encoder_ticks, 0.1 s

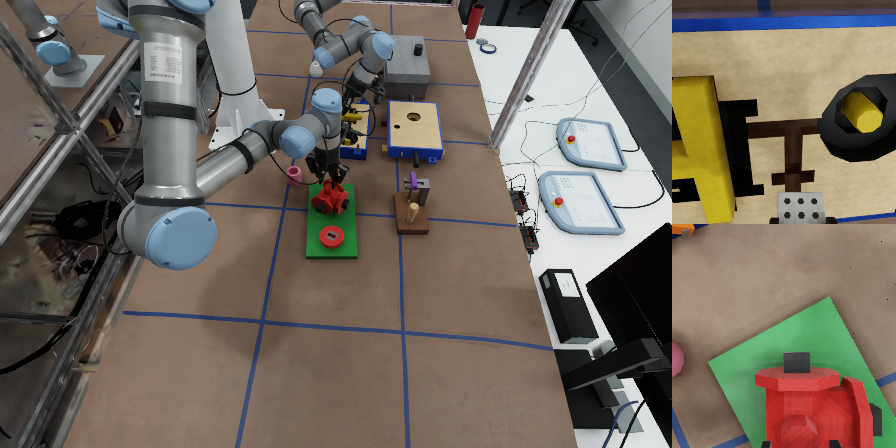R joints 39 -91 122 -84 117 -6, 355 -381 130, 1 0 -100, 92 -39 1, 42. L joints -32 -146 -78 -77 -139 -55, 365 -16 114, -48 -7 -88, -7 -99 11, 34. Camera 421 -1147 986, -3 58 -82, 100 6 1
2488,1013,3440,1093,3376,1982,42,1679,383,1165,1169,461,1423,34

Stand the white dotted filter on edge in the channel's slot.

2488,1013,3440,1093,3376,1982,42,1684,381,1182,1157,467,1425,0
